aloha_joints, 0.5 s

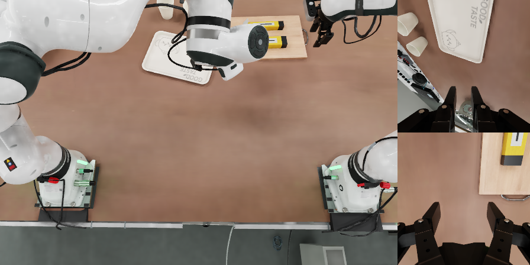R joints 30 -4 -14 -136 0 133 -77, 470 -391 201, 0 1 -100, 100 5 0, 65. L joints -54 18 -19 -102 43 95 11, 342 61 286, 49 46 -74, -87 24 -43, 22. Camera -222 21 1028, 35 2 -94, 2 -100 -1
[-0.942, 0.314, -0.340, -1.776, 0.757, 1.654, 0.191, 0.24, 0.523, -0.074, -0.247, -2.379, -0.004, 2.314, -1.342, 0.74]

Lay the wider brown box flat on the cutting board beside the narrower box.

done
